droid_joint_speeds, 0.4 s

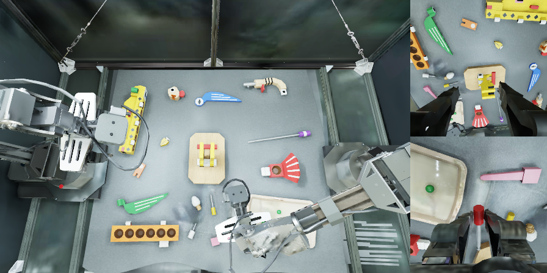R joints 25 22 4 -12 67 109, -156 -68 57, 21 3 -98, -23 97 -1, 14. L joints -3 -33 16 5 92 2, 12 251 311, 6 -25 -97, 99 -7 9, 47. Camera -146 29 828, 32 1 -95, 1 -100 0

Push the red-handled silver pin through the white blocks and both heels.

[-0.17, -0.18, 0.16, 0.09, -0.07, -0.62, 1.00, -0.14, 0.30, 0.12, 0.29, -0.25, 0.25, 1.00]
